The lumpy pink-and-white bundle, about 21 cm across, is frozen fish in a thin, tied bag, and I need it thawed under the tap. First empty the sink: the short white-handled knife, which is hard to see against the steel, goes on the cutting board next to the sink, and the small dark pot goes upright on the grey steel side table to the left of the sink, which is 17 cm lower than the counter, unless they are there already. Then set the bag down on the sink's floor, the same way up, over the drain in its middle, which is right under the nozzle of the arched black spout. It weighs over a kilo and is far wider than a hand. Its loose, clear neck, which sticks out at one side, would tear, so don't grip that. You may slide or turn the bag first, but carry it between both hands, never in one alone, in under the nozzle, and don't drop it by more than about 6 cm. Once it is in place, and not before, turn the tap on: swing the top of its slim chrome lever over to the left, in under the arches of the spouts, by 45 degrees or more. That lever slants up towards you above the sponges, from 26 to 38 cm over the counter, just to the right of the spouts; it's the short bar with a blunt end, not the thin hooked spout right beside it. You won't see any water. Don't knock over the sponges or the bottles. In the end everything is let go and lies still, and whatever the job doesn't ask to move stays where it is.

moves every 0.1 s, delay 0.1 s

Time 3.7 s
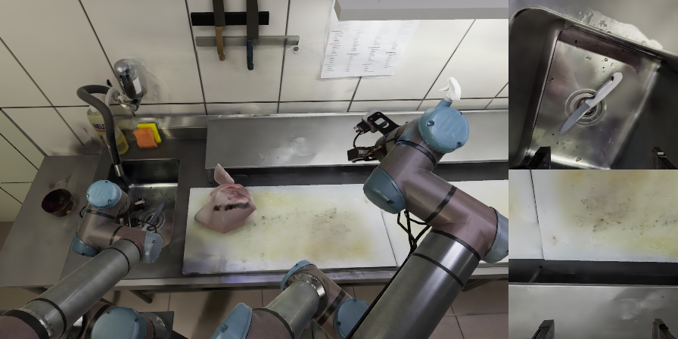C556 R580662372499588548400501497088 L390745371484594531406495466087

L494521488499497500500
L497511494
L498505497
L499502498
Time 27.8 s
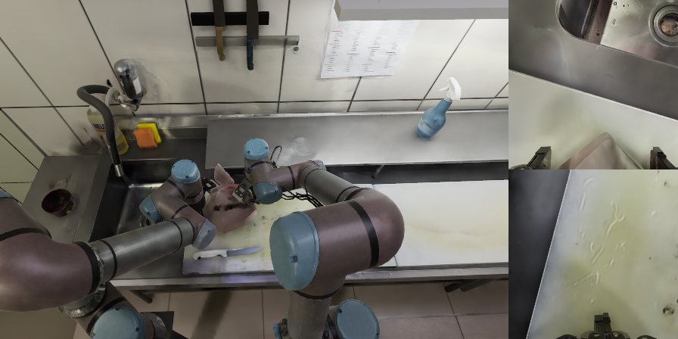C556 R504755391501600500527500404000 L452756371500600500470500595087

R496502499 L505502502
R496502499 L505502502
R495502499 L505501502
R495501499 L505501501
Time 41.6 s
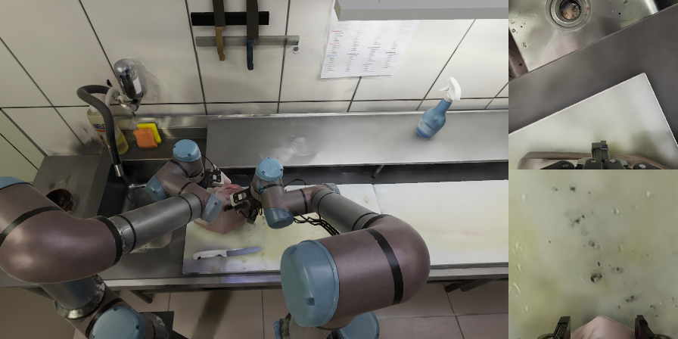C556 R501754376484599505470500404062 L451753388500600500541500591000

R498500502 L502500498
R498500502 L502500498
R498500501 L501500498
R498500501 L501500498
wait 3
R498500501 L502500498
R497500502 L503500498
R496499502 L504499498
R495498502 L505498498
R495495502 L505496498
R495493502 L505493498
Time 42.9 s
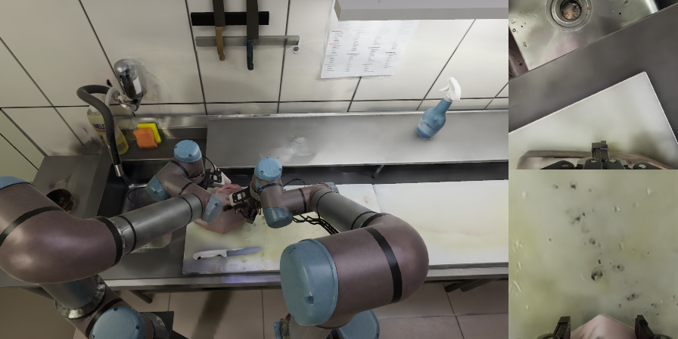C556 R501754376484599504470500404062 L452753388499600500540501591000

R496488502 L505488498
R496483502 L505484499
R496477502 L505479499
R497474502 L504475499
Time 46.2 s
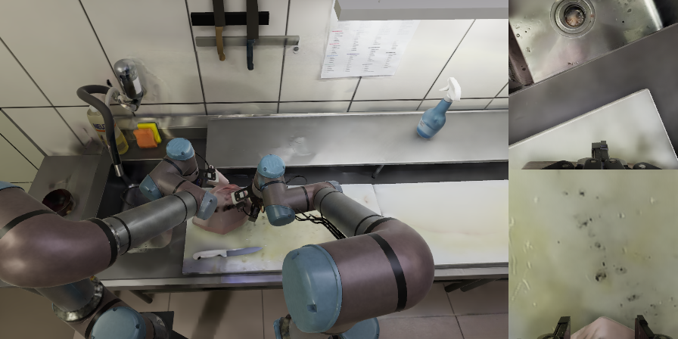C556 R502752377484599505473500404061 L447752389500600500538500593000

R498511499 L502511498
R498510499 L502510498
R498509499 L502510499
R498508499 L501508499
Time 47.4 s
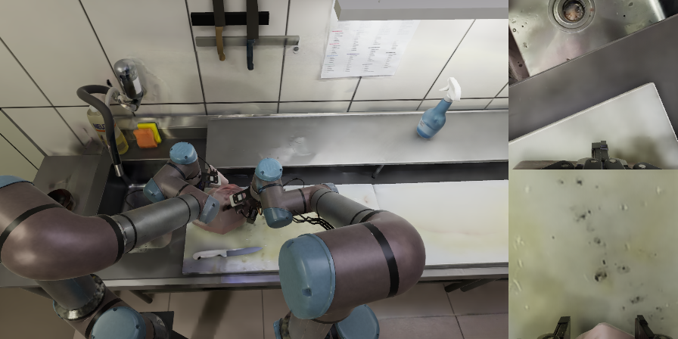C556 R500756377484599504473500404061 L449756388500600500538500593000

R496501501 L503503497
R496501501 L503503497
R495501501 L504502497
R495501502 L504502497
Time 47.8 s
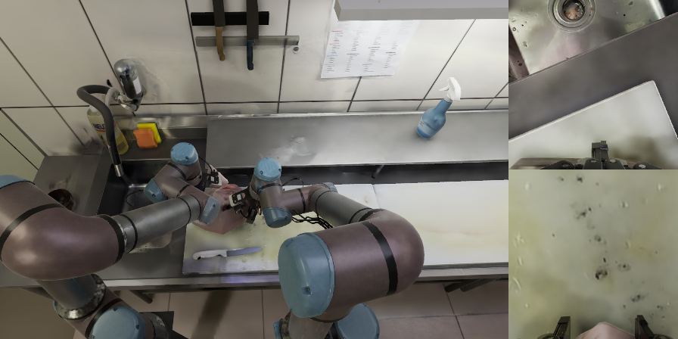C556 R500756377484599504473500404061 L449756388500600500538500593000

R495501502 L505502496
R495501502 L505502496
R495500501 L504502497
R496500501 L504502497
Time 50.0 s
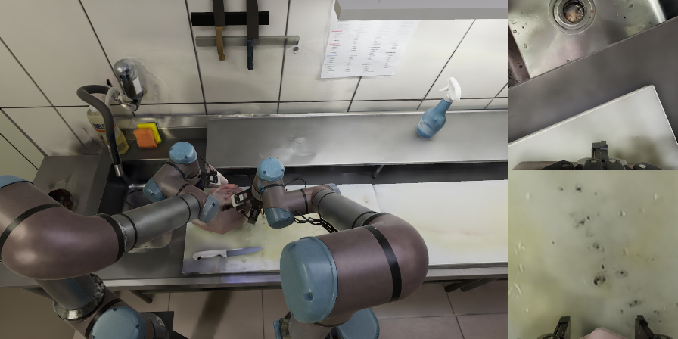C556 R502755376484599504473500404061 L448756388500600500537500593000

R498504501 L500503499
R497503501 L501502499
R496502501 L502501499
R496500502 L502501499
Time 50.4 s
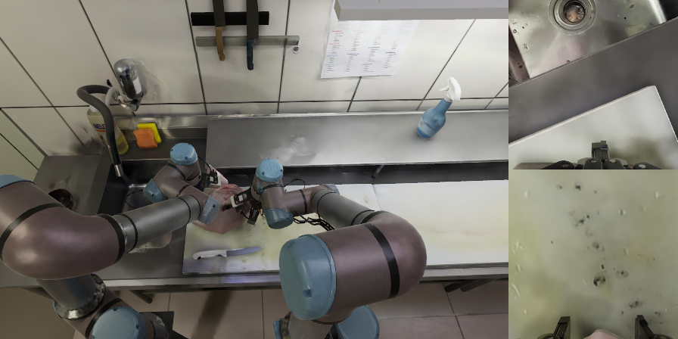C556 R501756376484599504473500404061 L448757388499600500537500593000

R496500502 L502501499
R496500502 L502501499
R496500502 L502501499
R496500502 L503500498
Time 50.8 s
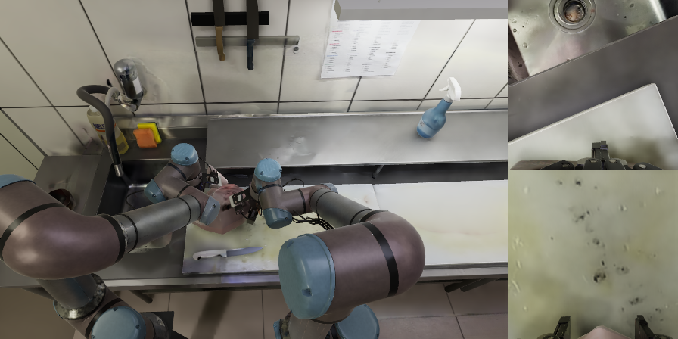C556 R500756377484599504473500404061 L449757388499600500537500593000

R496500502 L503500498
R496500502 L503500499
R497500501 L503500499
R497500501 L502500499
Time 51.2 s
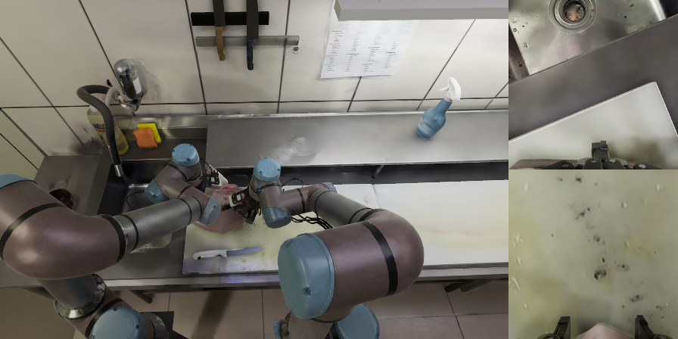C556 R500756377485599504473500404061 L449757388499600501537500593000

R498500501 L502500499
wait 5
R498500501 L502499499
R497500501 L502499499
R497500501 L503499499
R496499502 L504498499
R496499501 L504498499
R496499501 L504498499
R497499501 L503498499
R497499501 L503498499
R497499501 L503498499
R497499502 L503498499
R497499502 L503498499
R497499502 L503499499
R497499502 L503499500
R496499502 L504499499
R496498501 L504498499
R496498501 L505497499
R495497501 L505497499
R495497501 L505497499
R495495502 L505494499
R495492502 L505492500
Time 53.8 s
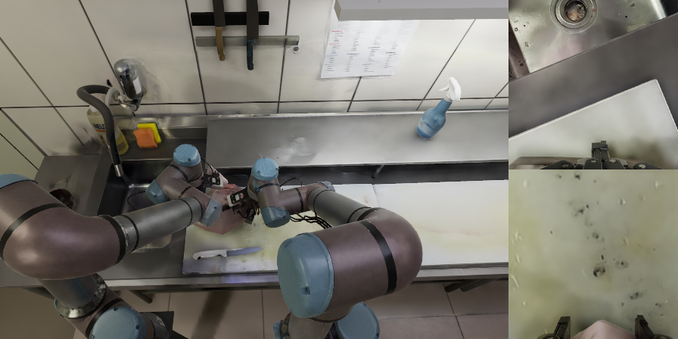C556 R499756377485599504473500404062 L450757387498600501537500593000

R495488502 L505487500
R495483503 L505483501
R495478503 L506478501
R495475503 L506475501
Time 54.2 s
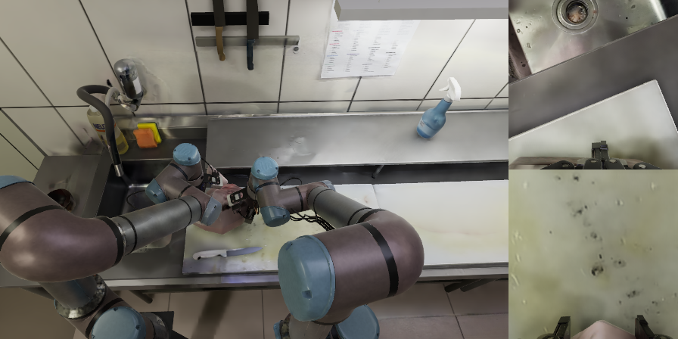C556 R499755376485599503473499404062 L449755387498600500537501593000

R495473503 L506473501
R495472503 L506473500
R495478503 L506478500
R496484503 L506484500
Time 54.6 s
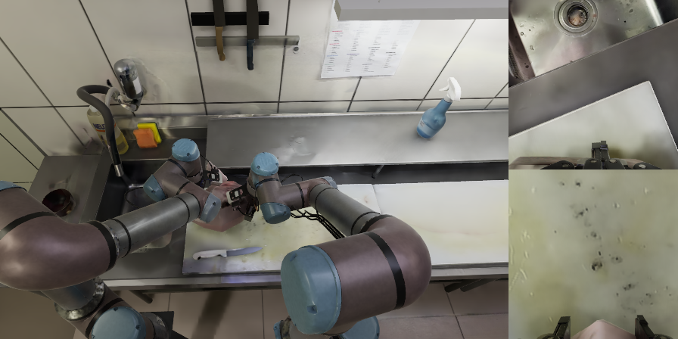C556 R499750377486599503473499404062 L450750387498600500537501593000

R496489503 L505489500
R496493503 L505493501
R496494503 L505495501
R496495503 L505496501
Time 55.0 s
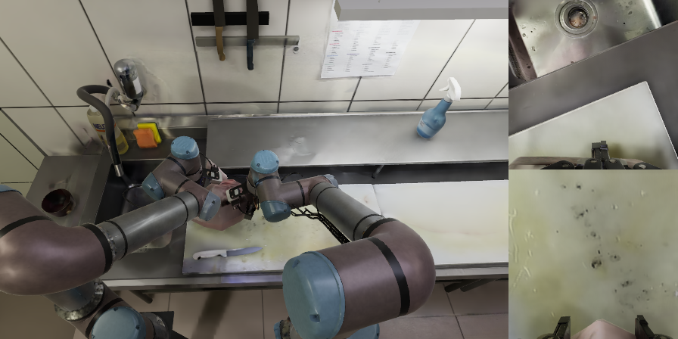C556 R499747376486599503473499404062 L450748387498600500537501593000

R496496503 L505496501
R496496503 L505496501
R491496505501497501500 L500496498500498498500
R486496506501494501500 L495496495500495498500
R482496507501492501500 L489496493500493498500
R478497507501490501500 L485496490500491498500
R479497507501490502500 L486496490500492498500
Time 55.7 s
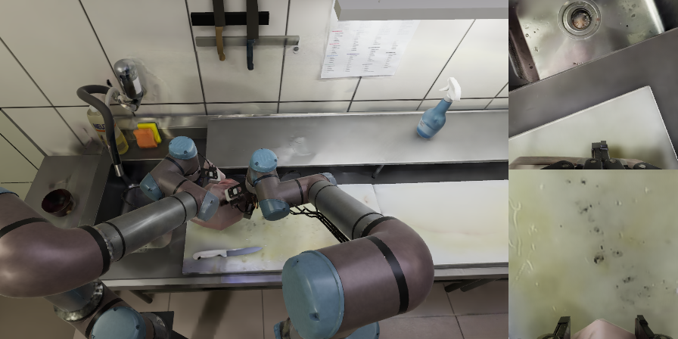C556 R497747377486599503477499403062 L448747386498600500534500594000

R477497507501490502500 L485496490500491499500
R477497507500490502500 L485496489500491499500
R475497507500489501500 L484496489500490499500
R474497507500489501500 L483496489500490499500
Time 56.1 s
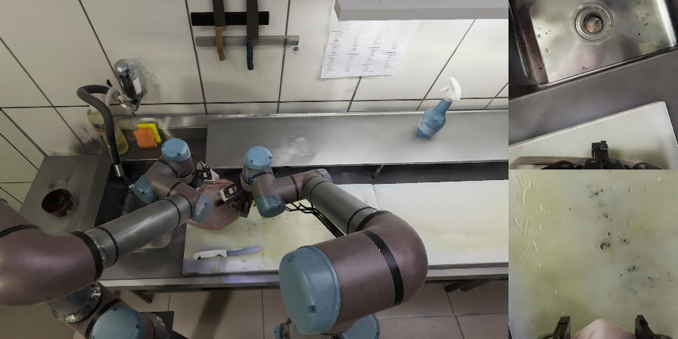C556 R493747379485599502485500401062 L443747384498600500526500596000

R473497508500489501500 L482496489500489498500
R473497508500489502500 L482497489500489498500
R478497506501491502500 L486497491500492498500
R477498506500491502500 L487497491500491498500
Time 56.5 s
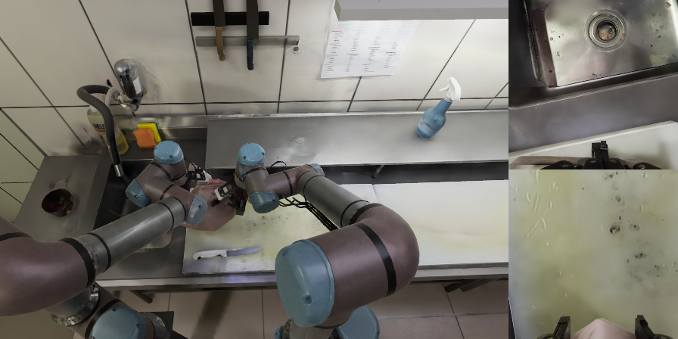C556 R488746380485599500493499400062 L438747381498600500518501598000

R476498506501490502500 L487497490501491498500
R474498506500490501500 L485496490501490499500
R473498507500489501500 L484496489501490499500
R472498507500489501500 L483496489501489499500
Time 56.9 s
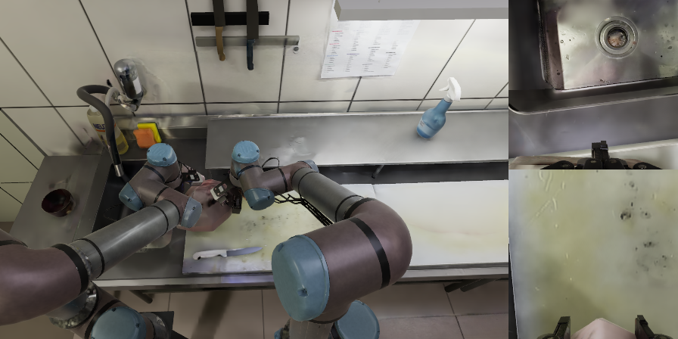C556 R484746382485599499501499400062 L434747379498600500510501600000

R472498507500488501500 L483496489501489499500
R471498507500488501500 L483496489501489498500
R471498507500488502500 L484496490501490498500
R471498506500489502500 L484496490501490498500
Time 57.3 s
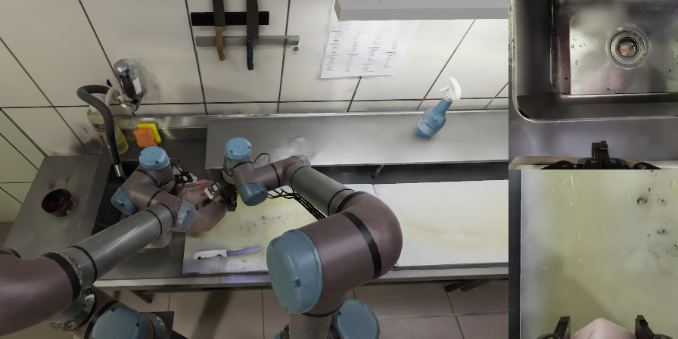C556 R478746384485599498510499401062 L429746376498600500501500600000

R471498506500489502500 L485496490500490498500
R470498506500489501500 L485496490500489498500
R470498506500489501500 L485496490500489499500
R474498505500491501500 L488496492501491499500
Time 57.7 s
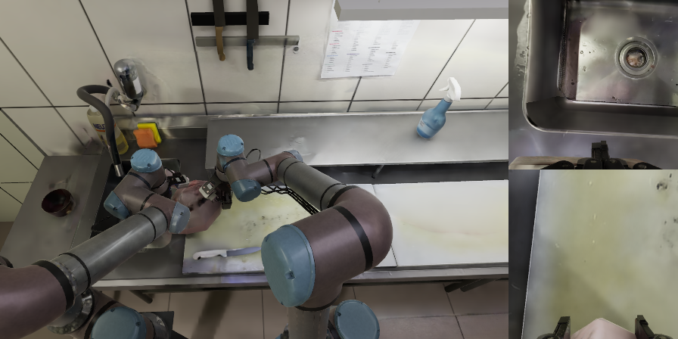C556 R473746385485599496519499402062 L424746373498600500492500600000

R474498504500491501500 L489496492501491499500
R474498504500491501500 L489496493501492499500
R473498505500490501500 L488496493501491498500
R472498505500490502500 L487496493501491498500
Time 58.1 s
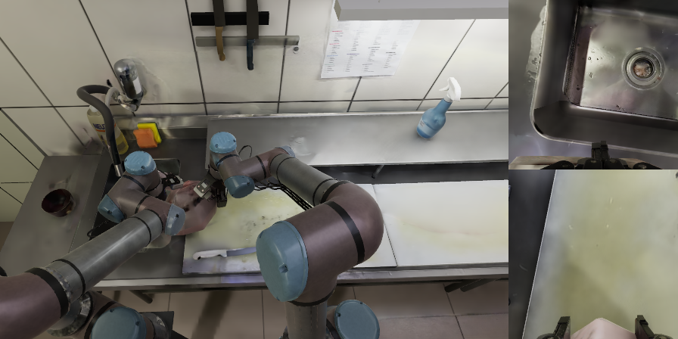C556 R468746387486599495526499404062 L420746371498600500484500599000

R471498505500489502500 L487496492501491498500
R470499505500489502500 L487496492501490498500
R472499504500490501500 L488497493501491499500
R472499504500490501500 L488497493501491499500
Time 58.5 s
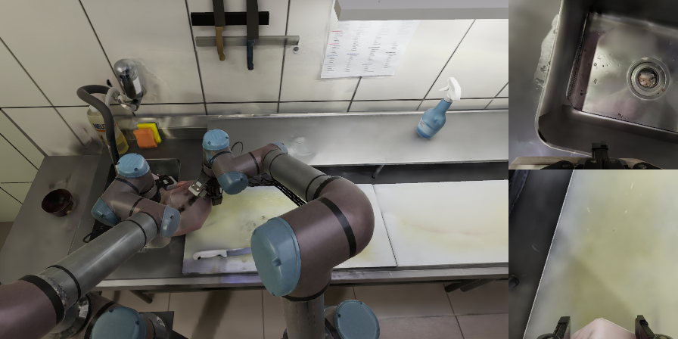C556 R462746388486599494534499406062 L416746369498600500476500597000

R472499503500490501500 L488497494501491499500
R471499503500490501500 L488497494501491499500
R470499503500490501500 L488497494501491498500
R470499503500490501500 L488496494501491498500
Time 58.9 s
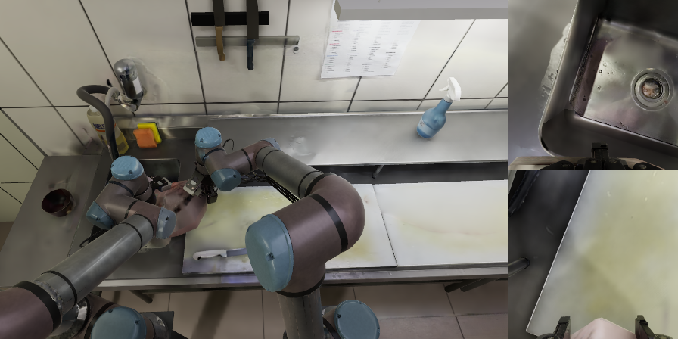C556 R457746390486599493542499409062 L412746366498600499469500595000

R470499503500490501500 L488496494501491498500
R471499503500490501500 L488496495501491498500
R475499502500492501500 L491496496501493499500
R477499502500493501500 L492497497501493499500
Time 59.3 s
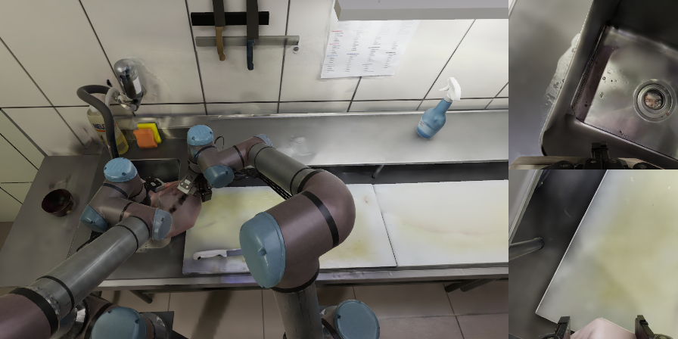C556 R451746391487599492549499413062 L408745364498600499461500592000

R478500501500493501500 L493497498502494499500
R478500501500494501500 L494497498502494499500
R479500501499494501500 L494497499502494499500
R480500501499494501500 L495497500502495499500
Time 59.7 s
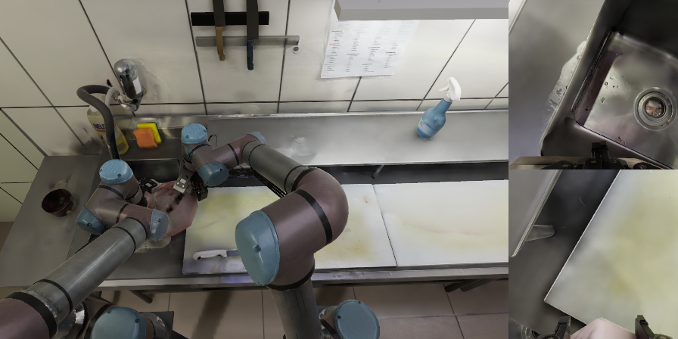C556 R447746392487599491553500415062 L406745363498600499456500590000

R481500500500494501500 L495497500502495498500
R482500500500495501500 L496497501502496498500
R483500499500495501500 L496497501501496498500
R485500499500496501500 L498497501501497498500
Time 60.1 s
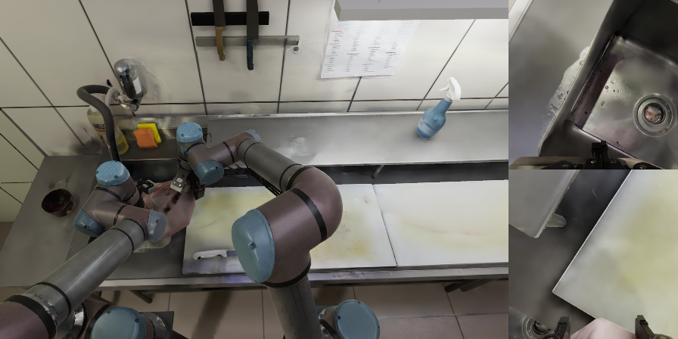C556 R444746393488599491557500418062 L404746362498600500453499588000

R486500499499496501500 L498497502501497499500
R487500498499497501500 L499497502501497499500
R487500498499497501500 L499497501502498499500
R487500497499497501500 L499497502
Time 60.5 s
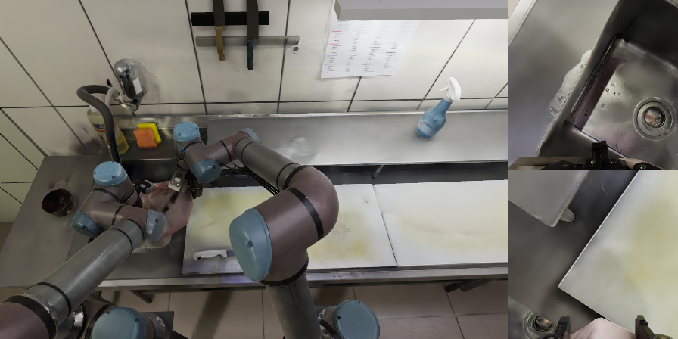C556 R442746394488599491559500419062 L403746362498600499450500587000

R488500497500497501500 L499497502502498499500
R489499498 L500497502
R489499497 L500497503
R489499497500498501500 L501497503502498499500
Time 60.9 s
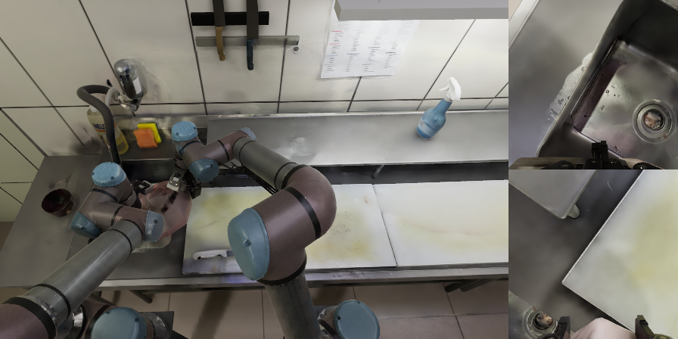C556 R440746394488599490560499420062 L402746361498600500449499586000

R490500497 L500497503
R490500498499498501500 L500497503
R490500497 L500496503
R490500497499497501500 L500496503501499499500
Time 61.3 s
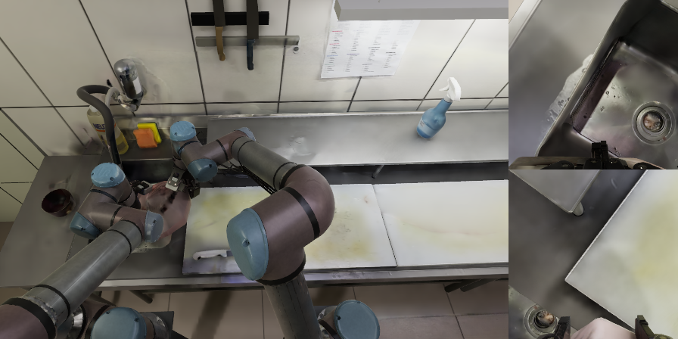C556 R439746394488599490561500421062 L401746361498600500448499585000

R490500497 L500496503
R490500497 L500497502501498499500
R490500497 L500497502
R491499497 L501496503
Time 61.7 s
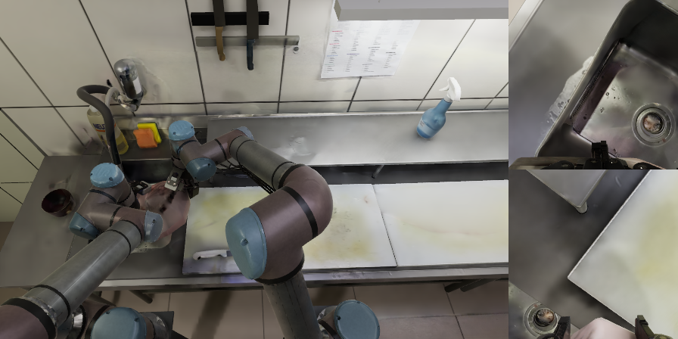C556 R438746395488599490562499422062 L400746361498600500447499585000

R492499497 L501496503
R493500497 L502496503
R493500497 L502496503
R494500497 L503496504
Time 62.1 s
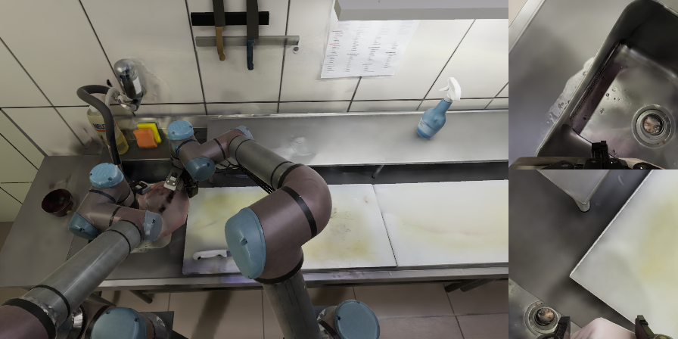C556 R437746395488599490563499422062 L400746361498600499446499584000

R494500496 L503496504
R494500496 L503497504
R494500496 L503497504
R494500496 L503497504
R488500498500497501500 L499497503502498499500
R483501499500495501500 L496498502502496499500
R477501500500493501500 L493498501502494498500
R474502501500492501500 L491499501502493498500
R472502501500491501500 L489499501502493498500
R471503501500491501500 L489499501502492499500
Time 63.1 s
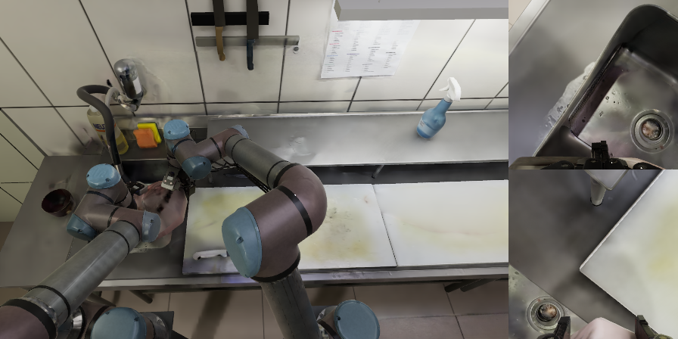C556 R434746396489599490566500425062 L398746360498600500442499582000

R471503501500491501500 L489499501502492499500
R471503501500491500500 L489500501502492499500
R471504501500492500500 L489501502502493499500
R471505501499492500500 L489502503503493499500
